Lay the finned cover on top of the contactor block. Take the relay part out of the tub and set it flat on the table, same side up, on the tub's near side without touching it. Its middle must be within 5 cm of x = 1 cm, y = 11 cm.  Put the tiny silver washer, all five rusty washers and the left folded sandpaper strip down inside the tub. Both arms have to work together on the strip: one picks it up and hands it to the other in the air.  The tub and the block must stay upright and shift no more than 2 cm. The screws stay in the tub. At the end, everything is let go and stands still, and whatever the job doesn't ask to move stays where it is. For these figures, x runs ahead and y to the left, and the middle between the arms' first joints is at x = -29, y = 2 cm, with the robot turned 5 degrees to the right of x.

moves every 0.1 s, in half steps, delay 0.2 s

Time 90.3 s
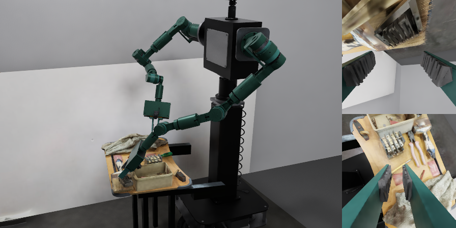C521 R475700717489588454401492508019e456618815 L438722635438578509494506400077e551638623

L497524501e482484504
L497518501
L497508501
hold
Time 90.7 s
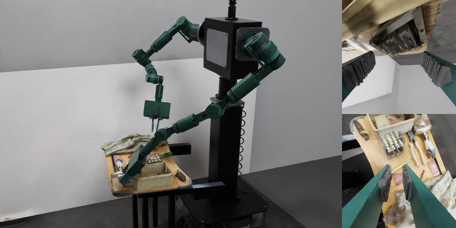C521 R475700717489588454401492508019e456618815 L438728635437577509496509400077e547635624

hold
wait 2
L500502500
L500508500
L500510500
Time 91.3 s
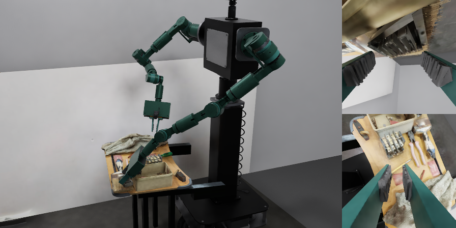C521 R475700717489588454401492508019e456618815 L438728635437577509496508400077e546634625

L500508500
L500506496500490500492
L500502494500480500491
L502502494497480503489
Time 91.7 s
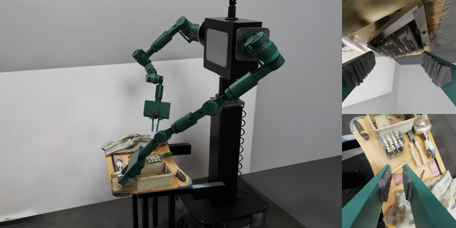C521 R475700717489588454401492508019e456618815 L436729635436576508499510401076e544632627

L503502493498480506493
L503502493497484503491
L502502490497484501493
L499502491500482500490
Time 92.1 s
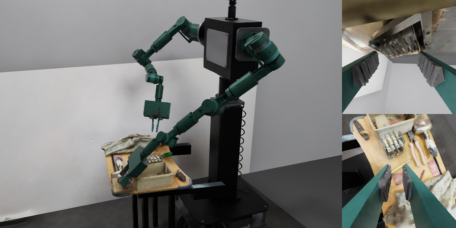C521 R475700717489588454401492508019e456618815 L436729634434575498515511402064e544631631

L499502491498482499492
L498500495497492501495
hold
hold
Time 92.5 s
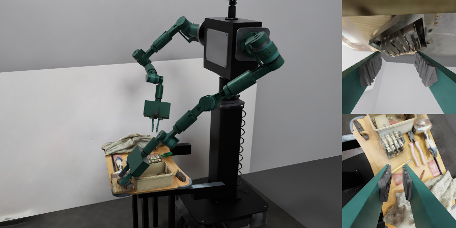C521 R475700717489588454401492508019e456618815 L437729632434575490527510404054e541628634

L499502502
L500500500
hold
hold
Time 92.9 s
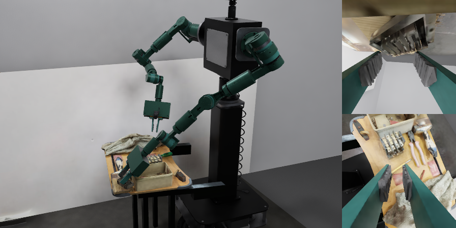C521 R475700717489588454401492508019e456618815 L436729632434574489527510404053e540628634

hold
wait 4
L500492500499498508500
L502482501497498514500
L510468502496502511500
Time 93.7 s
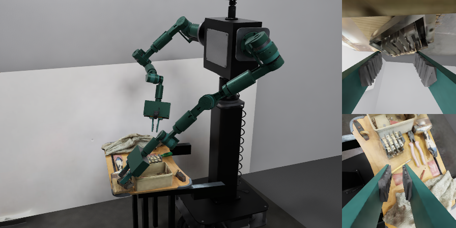C521 R475700717489588454401492508019e456618815 L436729633433574489527510404053e542629633

L509450499497506509500
L515464501499516485526
L519482505498528461526
L515490512500526460518
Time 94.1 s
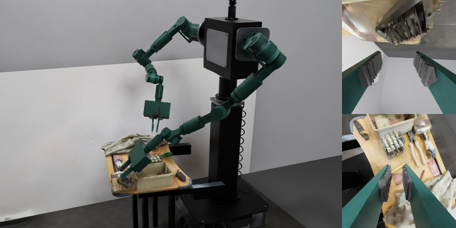C521 R475700717489588454401492508019e456618815 L438721633429569490522508403057e553639629

L509494521502524467506e451466484
L503508510502510484500
L498518499
L500512500
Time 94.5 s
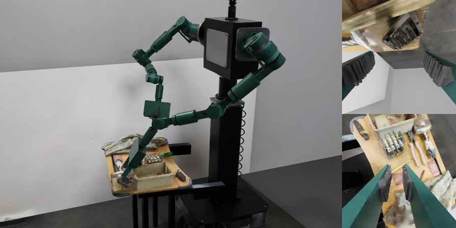C521 R475700717489588454401492508019e456618815 L440719635445583499507504400079e549636626

hold
hold
hold
hold
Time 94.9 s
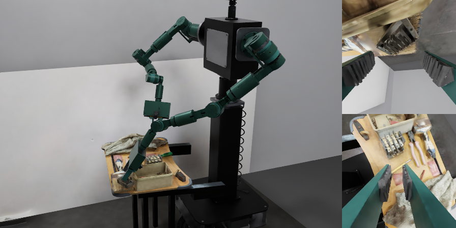C521 R475700717489588454401492508019e456618815 L441723633447585498507502400079e547635626

L499504502
L499508504499504502500
L496508505
L497508501500504500500
L499504502
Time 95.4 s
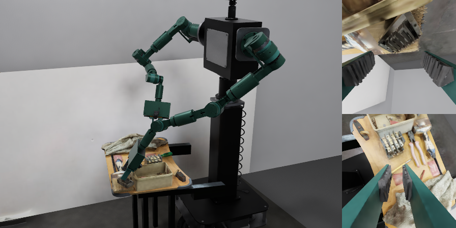C521 R475700717489588454401492508019e456618815 L440723634446584499507503400079e546634626

L499504502501502503500
L499508502
L499510502500504500500
L499508504
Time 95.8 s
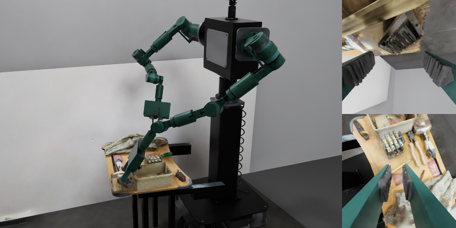C521 R475700717489588454401492508019e456618815 L439724634445583501504504400079e546634626

L497506503499504502500
L497508503e494494493
L499510502500504500500e492492493
L498506499500504500500
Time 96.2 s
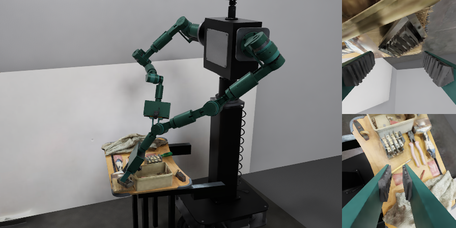C521 R475700717489588454401492508019e456618815 L439726635445583502501503400079e545633627

L498506499
L499508502499502502500
L499510502
L499508502
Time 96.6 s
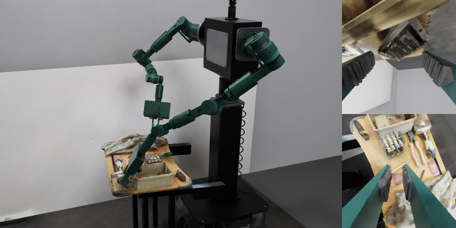C521 R475700717489588454401492508019e456618815 L439728635444583503500503400079e543631627

L499506502
L499508502
L499508502
L497504503
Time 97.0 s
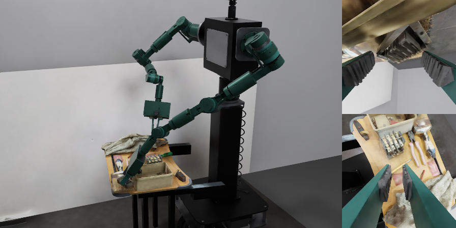C521 R475700717489588454401492508019e456618815 L439730635444583503499502400079e541629630

L497500503500502500461
L497500501500502500461
L498500499500500500470
L500500500500500500481
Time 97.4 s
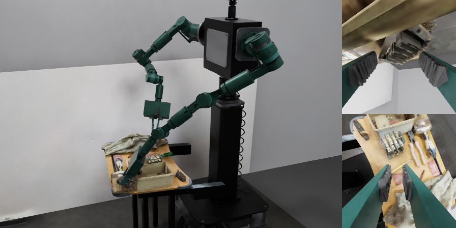C521 R475700717489588454401492508019e456618815 L439731635444583503498502400065e537625633

L500500500500500500485
L500500500500500500485
L500500500500500500485
hold
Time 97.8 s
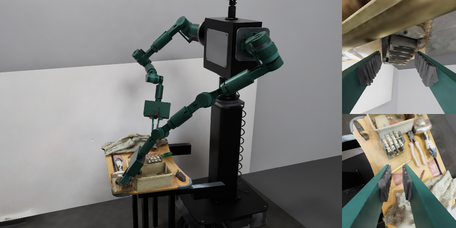C521 R475700717489588454401492508019e456618815 L439731635444583503498503400055e537625632

L502486501502500507490
L502472501501500513490
L524470511501502509490e575568424
L514454497497500507490
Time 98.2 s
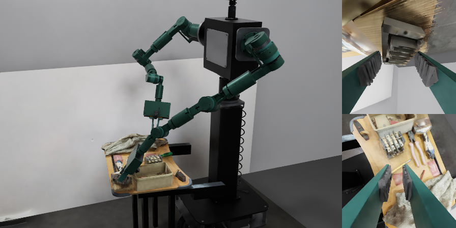C521 R475700717489588454401492508019e456618815 L436726635440580504498503400055e542629628

L507430509498504506490
L515424518499508502490
L539454551496524499490
L559486577493538495490
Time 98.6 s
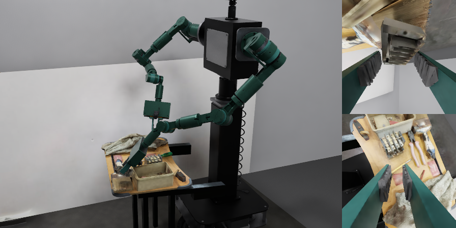C521 R475700717489588454401492508019e456618815 L439715638436577505495502400055e553639616

L569502590495540492490
L566502591494540493490e502496467
L566504591494540493490e489488462
L565504584494540493490
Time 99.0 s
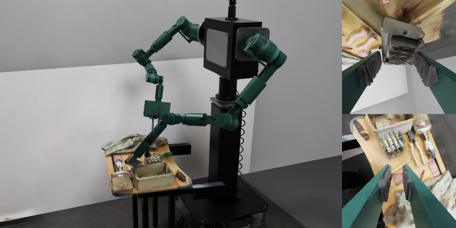C521 R475700717489588454401492508019e456618815 L451711654442580517470499405055e558642611

L564502586494538493490
L565502590494538493490
L560502580493538495490e462472488
L553502575495536496490e449462483
